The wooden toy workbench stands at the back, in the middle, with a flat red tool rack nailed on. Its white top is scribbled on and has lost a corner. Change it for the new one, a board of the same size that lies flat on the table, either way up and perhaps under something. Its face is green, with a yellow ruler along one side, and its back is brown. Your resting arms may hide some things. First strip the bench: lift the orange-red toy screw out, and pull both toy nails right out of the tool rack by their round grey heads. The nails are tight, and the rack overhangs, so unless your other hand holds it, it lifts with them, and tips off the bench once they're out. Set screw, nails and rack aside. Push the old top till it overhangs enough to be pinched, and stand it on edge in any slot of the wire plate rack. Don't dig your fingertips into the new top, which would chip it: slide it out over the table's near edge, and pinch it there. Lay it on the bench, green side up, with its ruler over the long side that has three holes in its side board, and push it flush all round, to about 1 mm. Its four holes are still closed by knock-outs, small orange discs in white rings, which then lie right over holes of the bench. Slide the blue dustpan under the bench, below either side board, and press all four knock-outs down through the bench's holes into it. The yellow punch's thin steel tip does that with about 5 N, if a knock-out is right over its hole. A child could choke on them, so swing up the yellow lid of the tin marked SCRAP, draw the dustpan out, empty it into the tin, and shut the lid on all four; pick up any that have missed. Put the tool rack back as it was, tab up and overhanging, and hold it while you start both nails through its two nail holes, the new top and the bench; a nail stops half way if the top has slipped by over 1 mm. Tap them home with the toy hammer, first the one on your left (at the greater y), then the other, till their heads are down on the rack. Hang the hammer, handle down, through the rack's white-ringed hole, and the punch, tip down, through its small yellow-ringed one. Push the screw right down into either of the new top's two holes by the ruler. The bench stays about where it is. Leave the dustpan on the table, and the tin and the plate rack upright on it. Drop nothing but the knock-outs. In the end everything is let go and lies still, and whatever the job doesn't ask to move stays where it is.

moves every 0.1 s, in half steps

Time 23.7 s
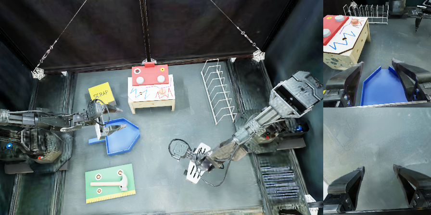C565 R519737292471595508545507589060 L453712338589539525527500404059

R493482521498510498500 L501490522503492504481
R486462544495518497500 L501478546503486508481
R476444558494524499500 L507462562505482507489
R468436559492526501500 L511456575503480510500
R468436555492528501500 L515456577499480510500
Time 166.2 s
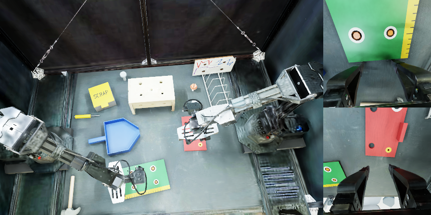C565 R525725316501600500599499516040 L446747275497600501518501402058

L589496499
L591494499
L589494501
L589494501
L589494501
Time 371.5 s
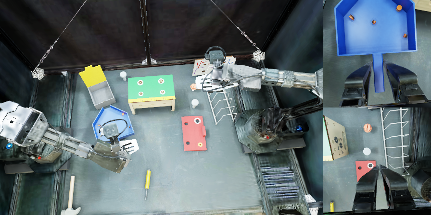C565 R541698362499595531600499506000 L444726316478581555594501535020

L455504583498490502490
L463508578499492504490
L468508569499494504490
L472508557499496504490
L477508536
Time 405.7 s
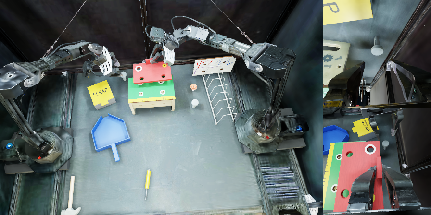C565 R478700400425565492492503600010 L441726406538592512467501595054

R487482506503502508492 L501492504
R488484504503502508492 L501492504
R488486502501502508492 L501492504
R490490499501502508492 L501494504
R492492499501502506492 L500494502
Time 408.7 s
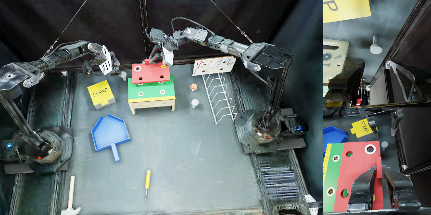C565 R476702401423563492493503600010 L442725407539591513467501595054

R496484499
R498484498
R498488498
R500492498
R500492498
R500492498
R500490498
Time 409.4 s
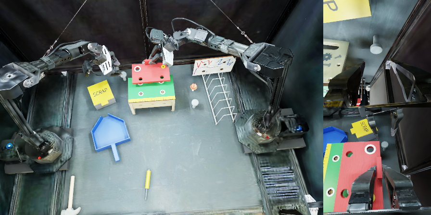C565 R476702401423563493493503600010 L442725407539591513467501595054

R500488498
R498488500
R498488500
R500488498
R500488498
R500488498
R498488500
R498488500
R500488500
R500490498
R500490498
R500488498
R500488498
R500488498
R500488498
R500488498
R500490498
R498494500
hold
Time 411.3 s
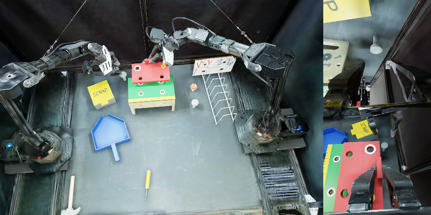C565 R476701401422562493493502600010 L442725407539591513467501595054

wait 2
R500504500 L502522502
R498510500 L505538503
R498512500 L504550499
R498516500 L503552495
R498520500 L503550492
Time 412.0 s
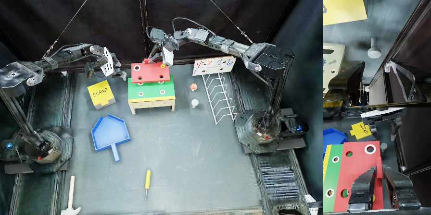C565 R476701401421561494493501600010 L442730408539591514467499594054

R500524500498498500492 L503544492
R498524498 L503538490
R500526500 L503532490
R500526500 L503530490
R500530500 L503530490
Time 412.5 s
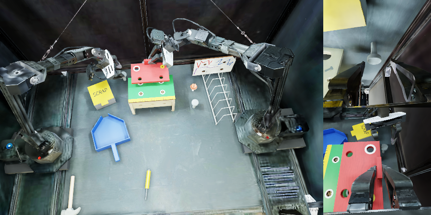C565 R475702401420560493492500600010 L443734409539591515467499594054

R498532500 L502530488
R498532500 L502532488
R500528498 L502526488
R500526500 L502522488
R500522500 L502518488
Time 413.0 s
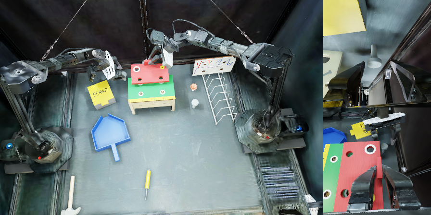C565 R475703401420560493492500600010 L443736409539591515466499594054

R500524500 L502518488
R500522500 L502516488
R500522500 L502518488
R500520500 L502516488
R500520500 L502516488
R502514500 L502518488
R502508500 L501514490
R502506500 L501506496
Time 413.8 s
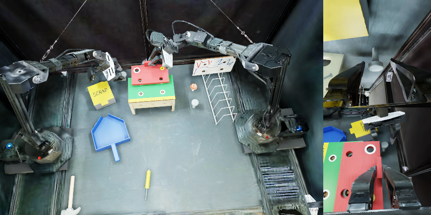C565 R475705401421561493492501600010 L442738408539591513467500594054

R500506498 L503502495
R500506498 L503502495
R500506498 L502502498
L502502498
L502502498
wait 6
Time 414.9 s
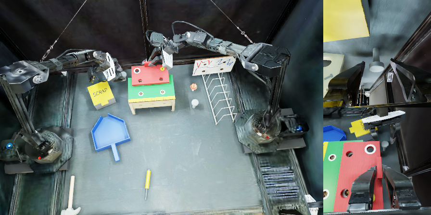C565 R475706401421561492492502600010 L442739407538591513467501594054

R500500500 L502500500500500500460
R500504500 L500500498500500500460
R500506500 L500500498500500500460
R500510500498502498492 L500500498500500500469
R498510500 L500500498500498500469
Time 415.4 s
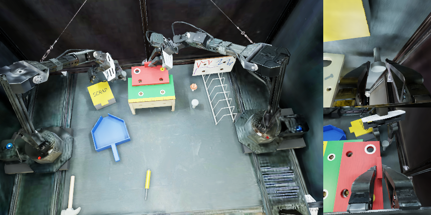C565 R475707401421561493492502600010 L443739407538591513467501594032

R498510500 L500500498500498500469
R500506500
R500504498
hold
hold
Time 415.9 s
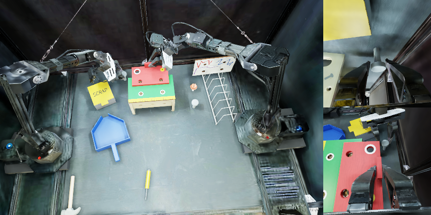C565 R475708401421561493493503600010 L443739407539591513467501594032

hold
hold
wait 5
L498470500
L500440500
L504406497502504500490
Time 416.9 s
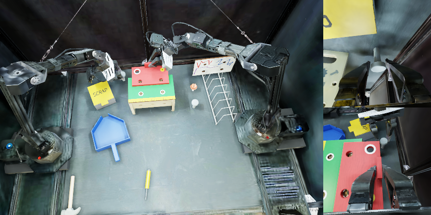C565 R475708401421561493493503600010 L442735405537592511466503594032

L508384501506506497490
L508376499506506497490
L510372497506506497490
L513372492506508497490
L515374490506508497490
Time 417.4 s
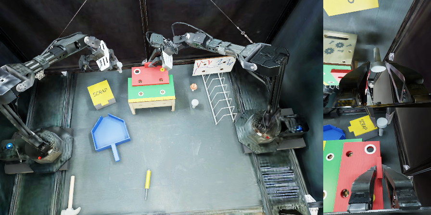C565 R475708401421561493493503600010 L442711402538592509471502596032

L529386480504510497490
L546398467504514497490
L561426459506516497490
L568448456505516495490
L558464467505512495490
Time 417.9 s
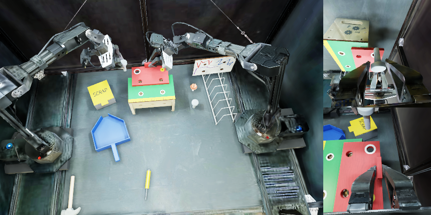C565 R475708401421561493493503600010 L450698394538592506479503598032

L560472467505512495490
L562476467504512497490
L557480472504512497490
L553490472502512498490
L546496479502508498490
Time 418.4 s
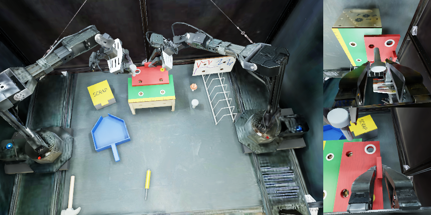C565 R475708401421561493493503600010 L462695385540592503489502599032

L542498484502506498490
L538498486504506497490
L533496491504506497490
L522500499
L517506504
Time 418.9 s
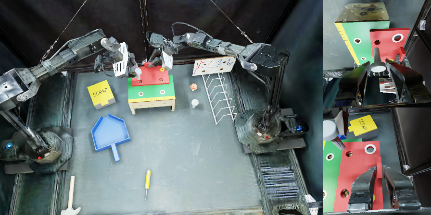C565 R475708401421561493493503600010 L467696381540592502492501600032

L513510506
L511516505
L510520501
L508520501
L508512501
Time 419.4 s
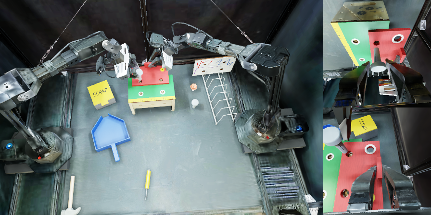C565 R475708401421561493493503600010 L468698382540591503492501600032

L507508503
L504506501
L504506501
L506504501
L507504503
L507504503
L507504503
L507504503
L507504503
L506502501
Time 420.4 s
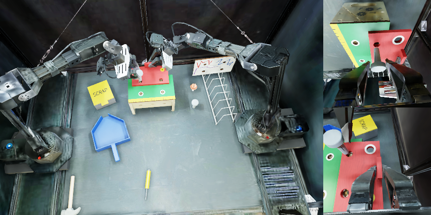C565 R475708401421561493493503600010 L468699382540592502492501600032

L504496501
L504496501
L502496502
L504496501
L502496502
L502496502
L504496501
L504496501
L504496501
L502496502
L504496501
L502496502
L502496502
L502496502
L500500502504500497490
L498506502506500497490
L494510499508500497490
L492508497507500495490
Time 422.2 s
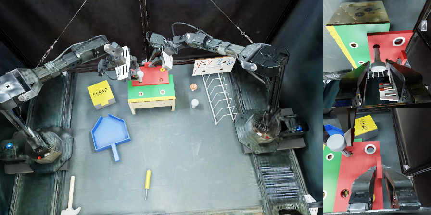C565 R475708401421561493493503600010 L468702382541591505492498600032

L493500497505500495490
L493494497
L496492499
L496492499
L496492499
L496492499
L496492499
L496492499
L496492499
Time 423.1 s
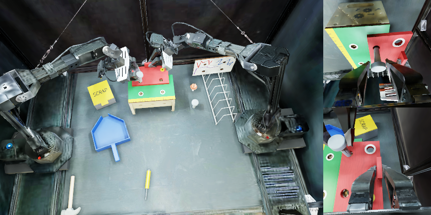C565 R475708401421561493493503600010 L468702382542590506492497600032

L496492499
L498496498
hold
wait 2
L498504502
L500510502498500502490
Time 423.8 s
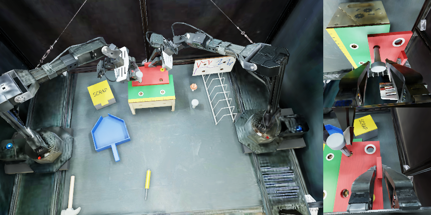C565 R475708401421561493493503600010 L468702381543590506492497600032

L500514500
L500518502
L502516502
L500516502
L500516502
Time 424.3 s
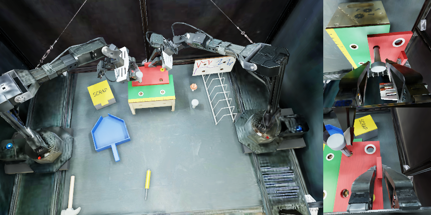C565 R475708401421561493493503600010 L468702381543590506493497600032

L500516500
L500514500
L500516500
L500514502
L500514502
L500510500
L500510500
L500510500
L500510500
L500510500
L500510500
L500510500
L500510500
L500506500
L498500500
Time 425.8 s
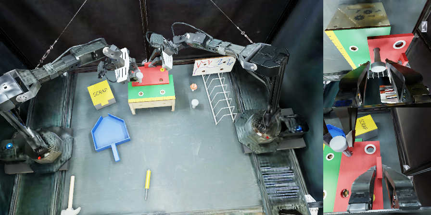C565 R475708401421561493493502600010 L468704381542591506493497600032

L496496501
L494498499
L496496499
L500494498
L502492500
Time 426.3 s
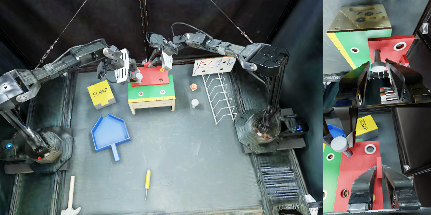C565 R475708401421561492492502600010 L467704381541591505493498600032

L506492499
L505492503
L505492507
L503492508
L501490508
L499488508
L497488507
L497488505
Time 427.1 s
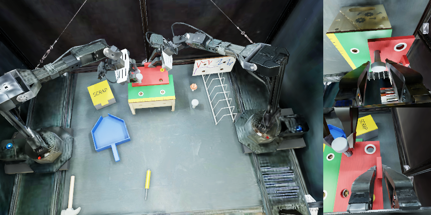C565 R475708401421561492492502600010 L467705381541591505493498600032

L498486502
L500486502
L503486504
L503486504
L500488502
L501488504
L503486504
L503486504
L500488502
L501488504
L500488502
L500488502
L503486504
L500488502
L501492504
L501494506
L501496506
L501496506
L499496504
L499496504
L499496504
L499496504
L499496504
L499496504
L499496504
L499496504
L499496504
L499498504
L498496502
L498496502
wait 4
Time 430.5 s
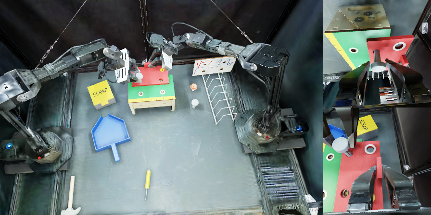C565 R475708401421561493492503600010 L467705382542591505493498600032

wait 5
L500504500498500502490
L500508500
L502510502
L502514502498500502490
L502514502
L502514502
L502514502
L502512502
L502510502
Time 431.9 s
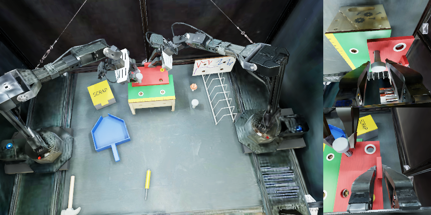C565 R475708401421561493492503600010 L467705381541591505493498600032

L502510502
L502508502
L500506500
L500506500
L500506500
L500506500
L500506500
L500506500
L498506500
L500506500
L500506500
L500506500
L500504500
L500504500
L494514499499500504490
L488522498499502508490
L484530500499502510490
L480538499500502514490
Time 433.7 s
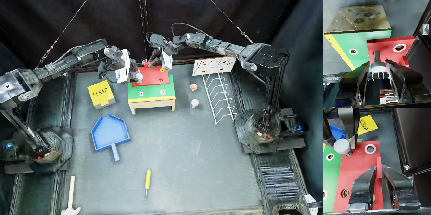C565 R475708401421561493492503600010 L467706382540591505493498600032

L475544497500504516490
L471550498498504516490
L473540498498502514490
L478526499499500510490
L480522499497500508490
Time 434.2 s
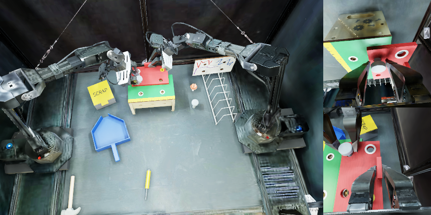C565 R475708401421561493493502600010 L466710382536593504495497600032

L478520499497500508490
L478520499497498508490
L486512500498498502490
L494506499498496498490
L502502500497496492490
L508494499499496490490
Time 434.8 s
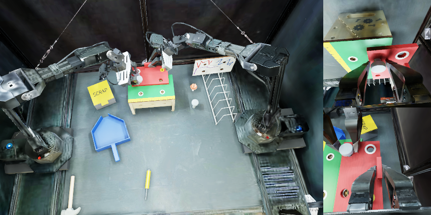C565 R475708401421561493493502600010 L467711382538593504494499600032

L508496497499498492490
L504496499
L504496497
L504496497
L504496497
L504496497
L502496498
L502496498
L502498498
R500500500500500498540 L500498498
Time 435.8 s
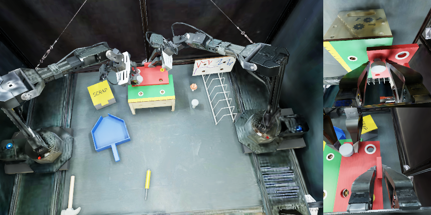C565 R475708401422562493493503600014 L467711382539592503493499600032

R500500500500500500540 L497498496
R498498500500500500534 L500496498
R498496502500500500514 L498496498
R515476504 L499496496
R533454507 L499496496
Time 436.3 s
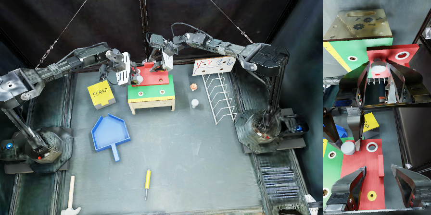C565 R476708400423563491491504600052 L467711382540592503493499600032

R543430506506498499500 L499496496
R549420503510494497500 L499496496
R545422489517484491500 L499496496
R540420480524476486500 L499496496
R537424478528472484500 L499496496
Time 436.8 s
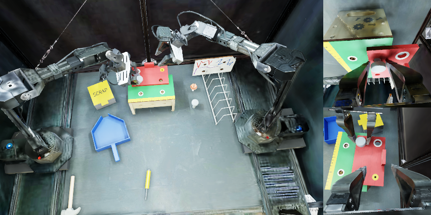C565 R487694398429570488480496598052 L467711382540592504493499600032

R535430477528472484500 L498496498
R533442473528470482500 L500496498
R532450469528470482500 L500496498
R530462467528468482500 L500496498
R530468469530468484500 L500496498
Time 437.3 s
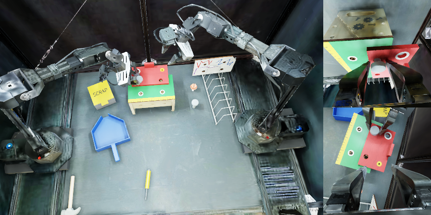C565 R496686392444582488458484589052 L467711382540592504493499600032

R530476469530468482500 L500496498
R532480471528468482500 L500496498
R530486469528468484500 L499496496
R532492471528468484500 L500498498
R534504469528468482500 L500496498
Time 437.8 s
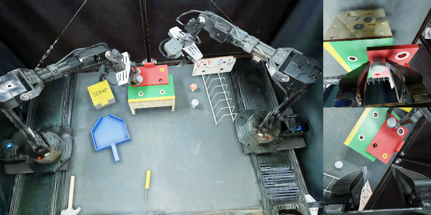C565 R503684387457590494437475574052 L467711382540591504493499600032

R536514467525468478500
R536520467525468478500
R536526469525468478500
R536532469525468478500
R536536469527468478500
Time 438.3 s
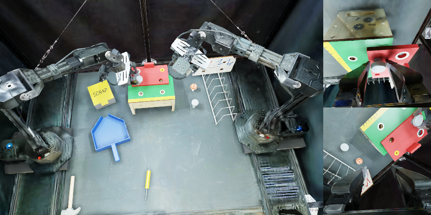C565 R512689380475597505417476550052 L467711382540591504493499600032

R536542469527468480500
R536548471525468480500
R536556471525468478500
R536560471525468478500
R534568471527466478500
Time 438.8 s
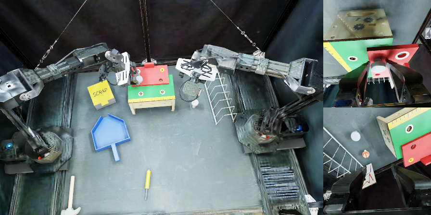C565 R520699373487597519405482526052 L467711381540591504493499600032

R534572473527466478500
R522552483518476483500
R522554483516480486500
R524562484516480486500
R523564480516478486500
